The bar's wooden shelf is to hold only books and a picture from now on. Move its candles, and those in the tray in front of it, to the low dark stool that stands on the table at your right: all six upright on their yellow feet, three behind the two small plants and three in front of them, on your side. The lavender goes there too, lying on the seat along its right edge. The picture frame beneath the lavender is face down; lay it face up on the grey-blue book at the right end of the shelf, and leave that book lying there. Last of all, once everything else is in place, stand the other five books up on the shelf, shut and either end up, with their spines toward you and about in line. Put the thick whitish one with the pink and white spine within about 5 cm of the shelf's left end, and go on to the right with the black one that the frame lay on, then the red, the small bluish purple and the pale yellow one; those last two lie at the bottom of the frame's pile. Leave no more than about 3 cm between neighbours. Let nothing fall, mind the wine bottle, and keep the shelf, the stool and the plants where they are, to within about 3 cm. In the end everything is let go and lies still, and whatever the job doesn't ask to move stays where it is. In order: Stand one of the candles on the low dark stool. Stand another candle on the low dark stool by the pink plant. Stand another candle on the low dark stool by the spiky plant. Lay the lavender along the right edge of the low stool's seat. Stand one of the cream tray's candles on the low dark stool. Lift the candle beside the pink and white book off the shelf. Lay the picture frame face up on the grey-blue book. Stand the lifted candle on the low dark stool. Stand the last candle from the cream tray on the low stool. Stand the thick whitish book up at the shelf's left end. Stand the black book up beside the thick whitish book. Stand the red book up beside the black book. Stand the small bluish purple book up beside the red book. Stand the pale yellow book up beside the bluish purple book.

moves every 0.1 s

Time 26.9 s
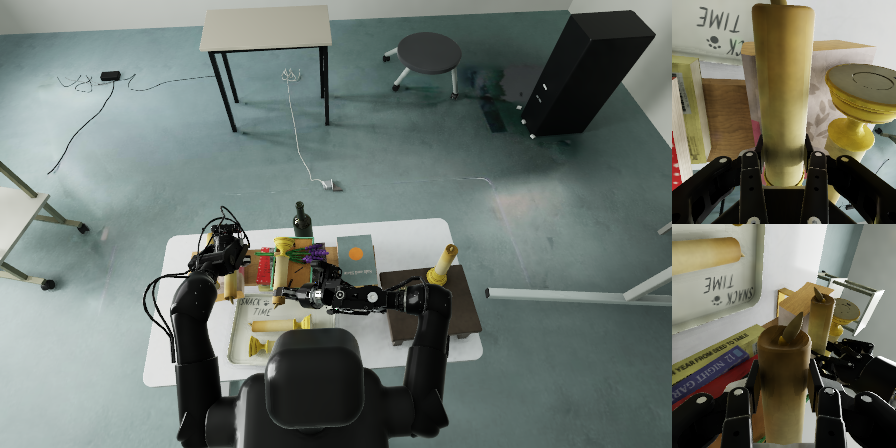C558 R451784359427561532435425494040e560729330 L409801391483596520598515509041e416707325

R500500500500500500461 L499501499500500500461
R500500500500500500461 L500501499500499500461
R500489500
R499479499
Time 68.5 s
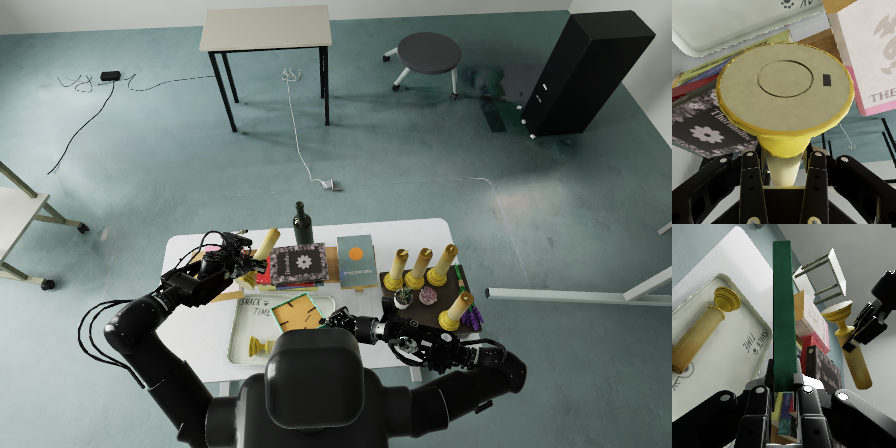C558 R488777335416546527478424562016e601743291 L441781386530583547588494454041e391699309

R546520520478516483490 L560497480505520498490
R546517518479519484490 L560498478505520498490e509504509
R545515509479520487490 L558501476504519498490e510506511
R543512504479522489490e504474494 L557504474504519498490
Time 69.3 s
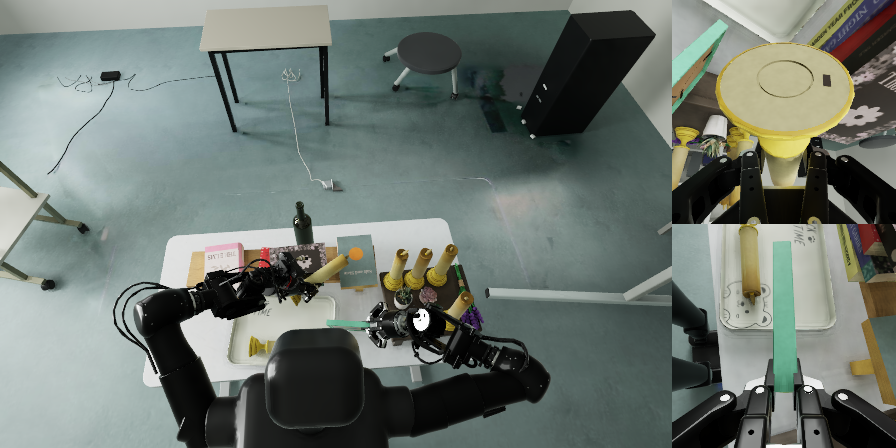C558 R520792337446582518517490598016e605726284 L487784367559574533550500413041e402702318

R527511485476524505490 L549519468504518498490
R525511485476524506490 L546520468504518498490
R521511486477524507490e500484486 L536516472503515498490
R518511487478524509490e500484487 L530510475503512498490
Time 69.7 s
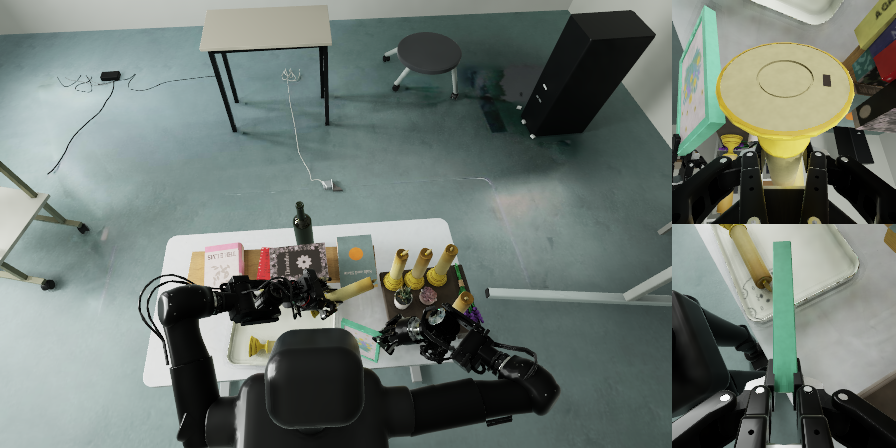C558 R529798329442581507548528583016e605721277 L503790356567570523528505404041e411707324

R513505494482524512490 L517501483503508498490
R511506497483525514490 L509496487502506499490
R507505500487526516490 L503496494
R503503504491527518490 L502497499
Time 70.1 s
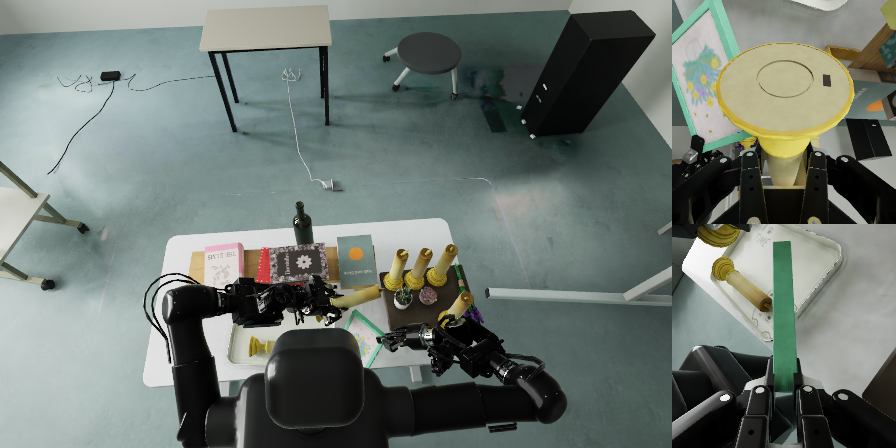C558 R532799329428568515564556553016e605718273 L506790352569569520522506403041e413707324

R500498510496527519490
R498495515500527519490
R496490521502527519490
R495488526503527519490
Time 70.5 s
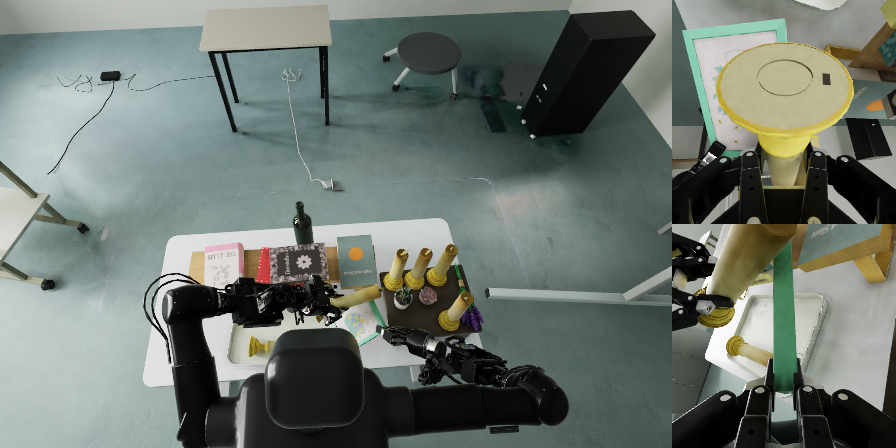C558 R532796338425546547562574527016e605719272 L506790352569569520522506403041e413707324

R493487537504527519490
R491488544504527520490
R490493552505526520490
R489498558505525520490
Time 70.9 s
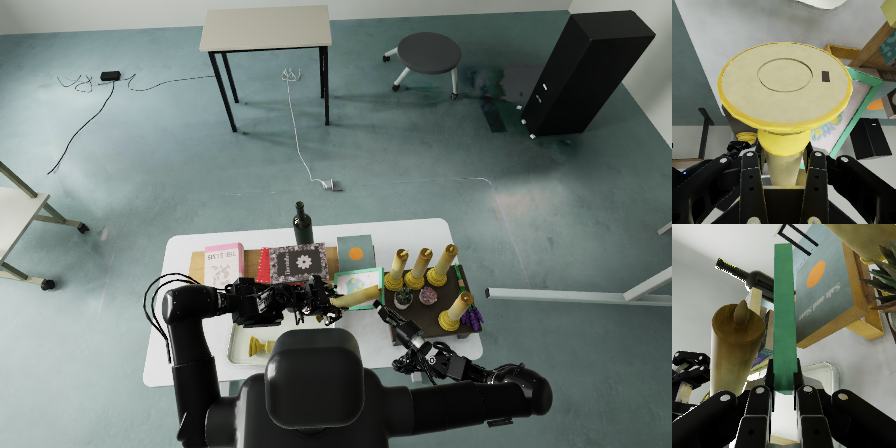C558 R532793358442524578548587509016e605735278 L507789352569569520522506403041e413707324

R488505554504525521490
R486509546504525523490
R487510533503523524490 L501500495
R487505523503520524490e459569490 L500501496
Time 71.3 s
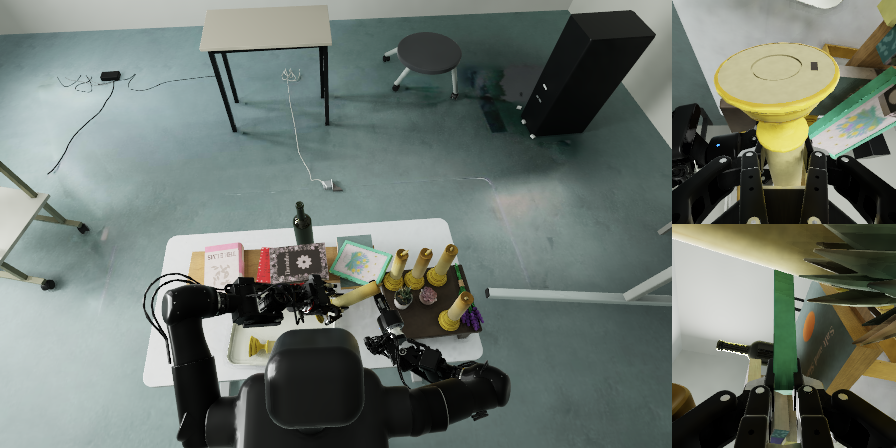C558 R530796376469507595522598500016e595762284 L506789353569569521522507403041e412707324

R487500510503514522490e462555480 Le497504501
R488499501502511520490
R491498498502507513490
R494495499502504509490e480520484
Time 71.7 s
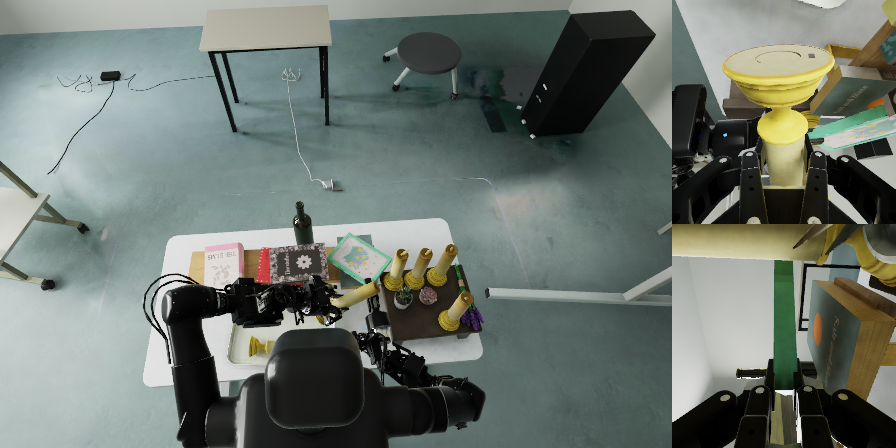C558 R526797377481500598499600500016e584777278 L507789352570569520521507403041e412708324

R497495500502502505490e487512486
R498498499
R499496500
R500496500
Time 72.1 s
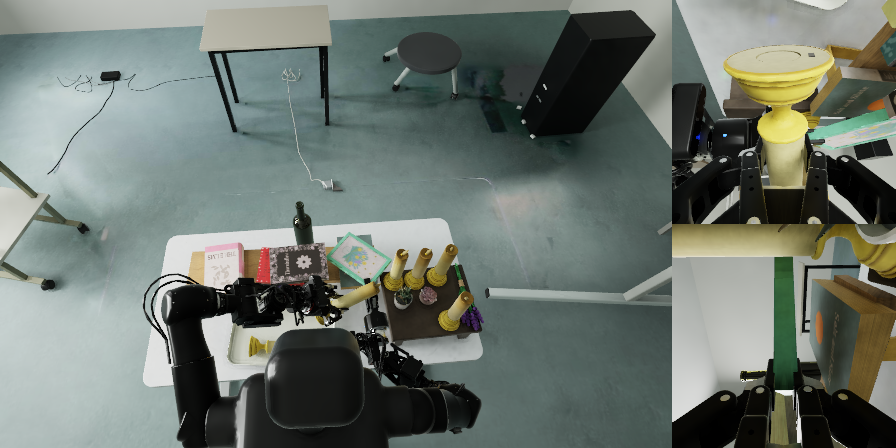C558 R526797377483499599496600500016e581780275 L506790351569569520521506403041e412708324

R500496500
R500496501
R500496501
R500497501
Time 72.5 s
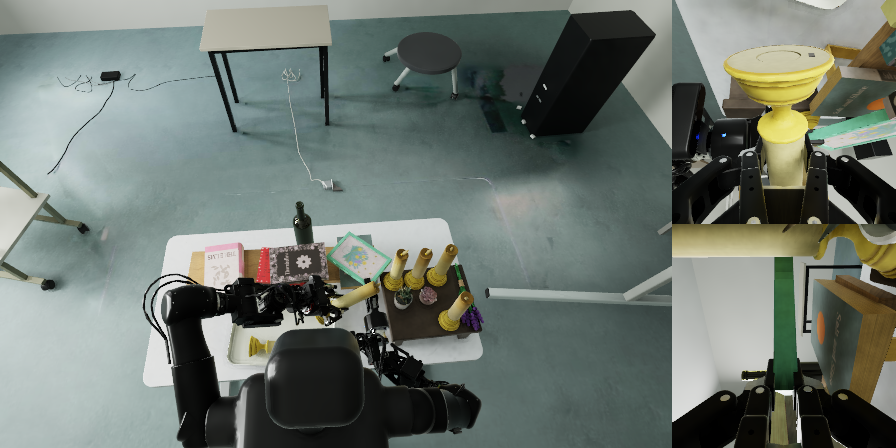C558 R526796377483498599496600501016e581780275 L506789352569569520522507403041e412708324

R500498501
hold
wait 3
R500509500
R499518500
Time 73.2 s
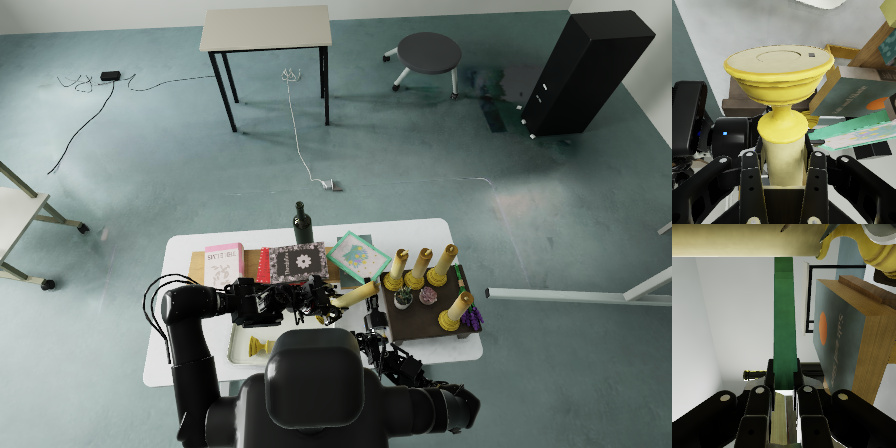C558 R526797377483496598496600503016e580781274 L506789352569569520522507403041e412708324

R499526499
R499528498e483512487
R500525498e484511486
R500522497
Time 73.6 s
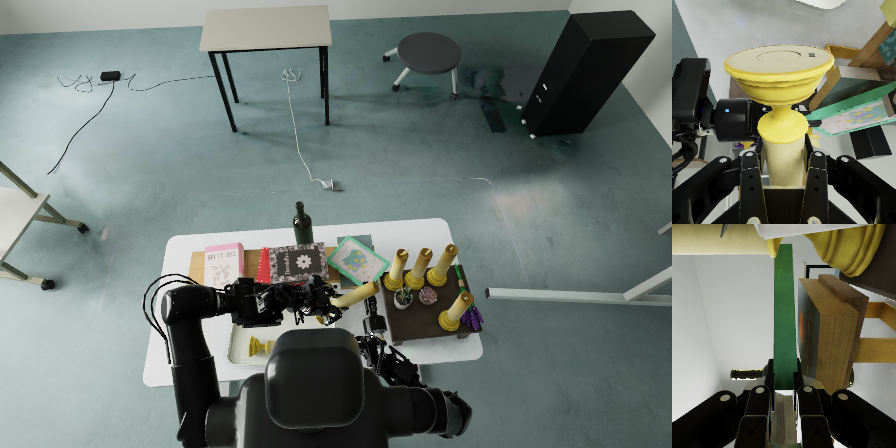C558 R525806377483496598496600503016e575784271 L506789352569569520522507403041e412708324

R500515498
R501512499
R501509499499501500519
R500506499499501500519e494503494
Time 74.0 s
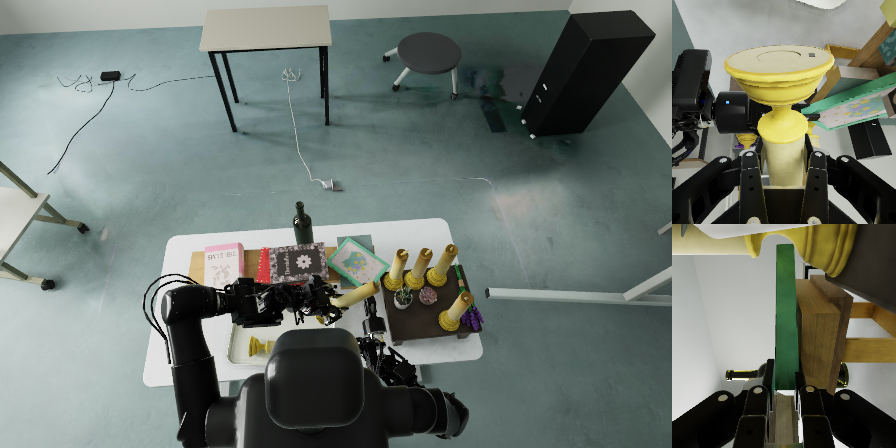C558 R525808377483495598496600504031e573785270 L506789352569569520522507403041e412708324

R500505499498500500515e496502494
R500507498
R500505498
R501505498
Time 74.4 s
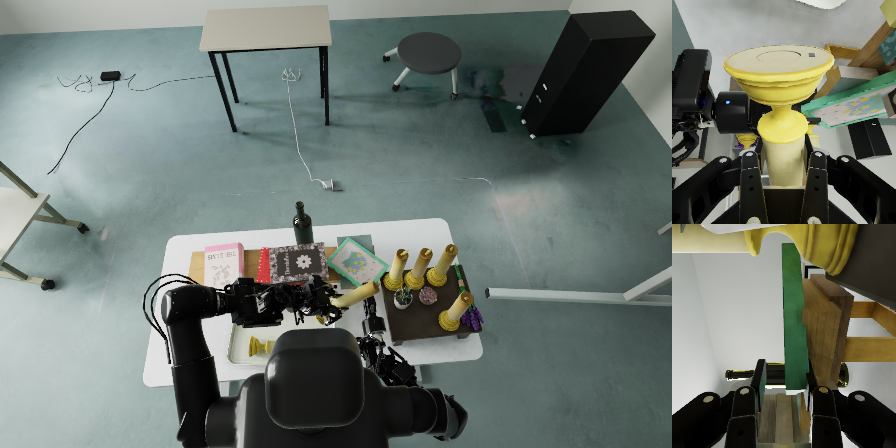C558 R525808377483496598496600503033e572786269 L506789352569569520522507403041e412708324

R501504499
R500503499
R500502499
hold
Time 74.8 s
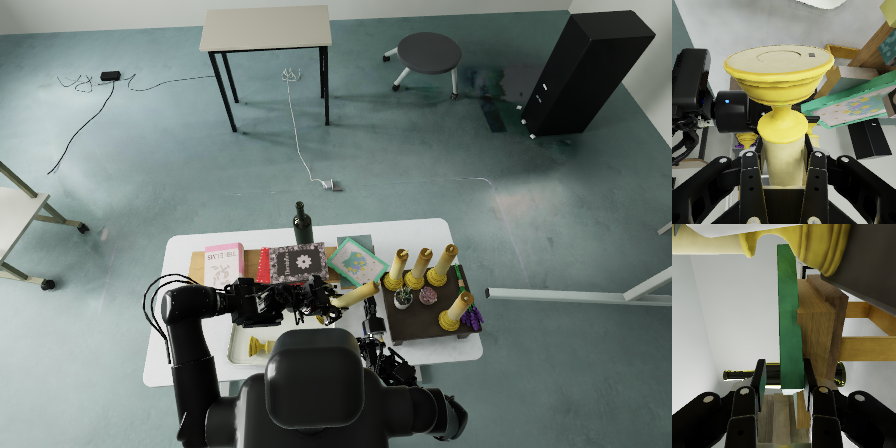C558 R525809377483498599496600502033e573785268 L506789352569569520522507403041e412708324

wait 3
R502500489
R503499478
R504500470
R504501467
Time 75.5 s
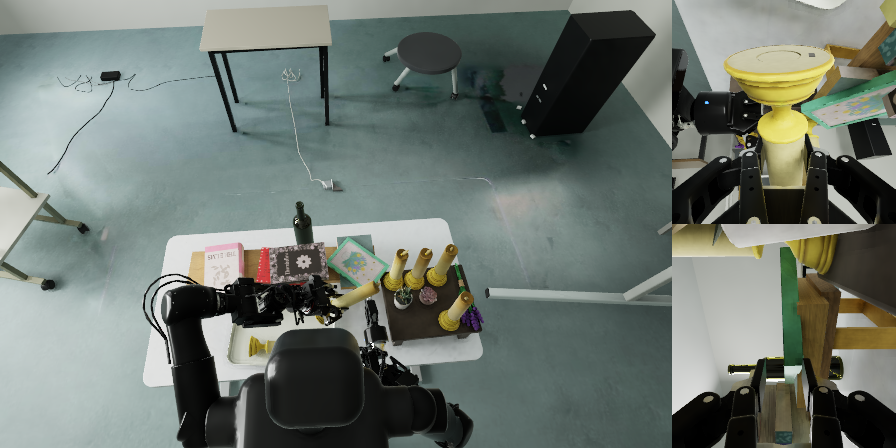C558 R526809368483497598496600502033e575783262 L506789352569569520522507403041e412708324

R505490463502497496540e510488466
R505478460505494492540e516480464
R505469459508493487530
R503461459511492482511
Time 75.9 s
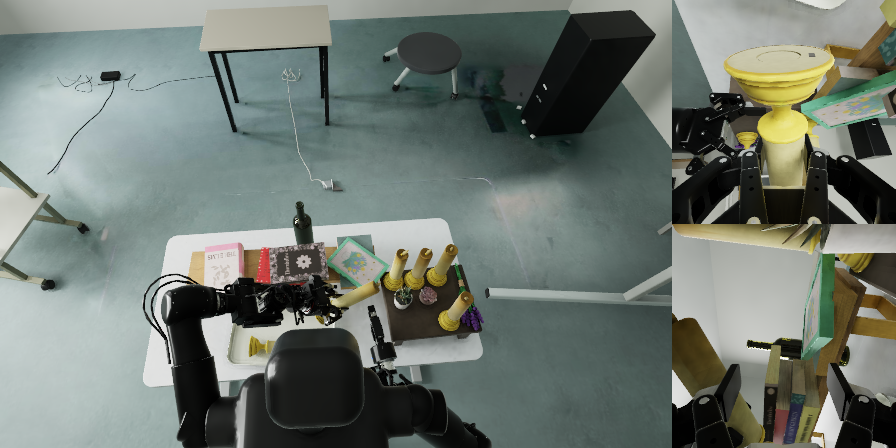C558 R528797353474490596509599513074e582776251 L506789352569569520522507403041e412708324

R498460468513493478500
R494464476514494477500
R492472492512496481500e507490495
R491479503510498484500e498500496
